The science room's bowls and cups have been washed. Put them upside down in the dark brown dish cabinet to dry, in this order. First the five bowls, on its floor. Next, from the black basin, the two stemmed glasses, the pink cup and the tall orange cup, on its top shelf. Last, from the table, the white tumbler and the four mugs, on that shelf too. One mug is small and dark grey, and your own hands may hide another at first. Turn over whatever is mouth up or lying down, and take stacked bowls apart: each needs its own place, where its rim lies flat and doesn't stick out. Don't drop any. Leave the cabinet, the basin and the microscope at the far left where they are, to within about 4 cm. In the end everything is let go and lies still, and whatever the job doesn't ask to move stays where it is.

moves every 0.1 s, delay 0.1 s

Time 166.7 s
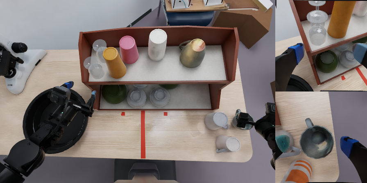C573 R608690274508591540598501479092e586615211 L441639301533540585593500464081e403598216

R501501492501503499500e497505489
R499505489501504500500
R497509484498503501500
R499505488500504501500
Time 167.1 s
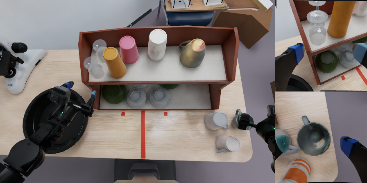C573 R609690272510590541597500475092e586616208 L441639301533540585593500464081e403598216

R500502492e497505490
R500502494e497507492
R498503496
R497504496
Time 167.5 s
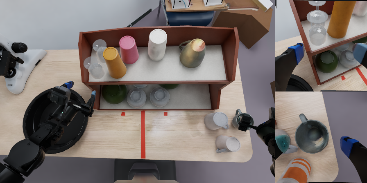C573 R609690271512590542596500473092e586617206 L441639301533540585593500464081e403598216

R498502499
R499501499
hold
hold
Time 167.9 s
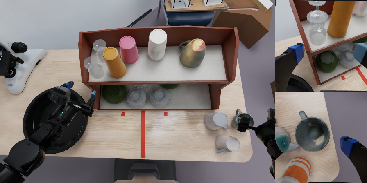C573 R609690270512590542596500473092e585618206 L441639301533540585593500464081e403598216

hold
R497510501
R495520503
R496524506
R498521511
R500510510
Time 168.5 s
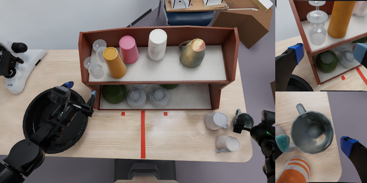C573 R608699270512591540596499474092e583624207 L441639301533540585593500464081e403598216

R499507510
R501508508
R500507505501501500460
R500501505501501500460
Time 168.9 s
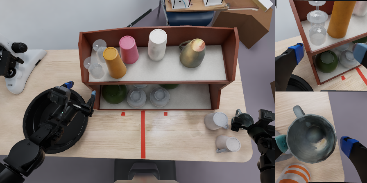C573 R608702272511591541596500473079e581628210 L441639301533540585593500464081e403598216

R501499503501500500460
R501499502500500500460
R501499501500500500460
R501499502500500500460
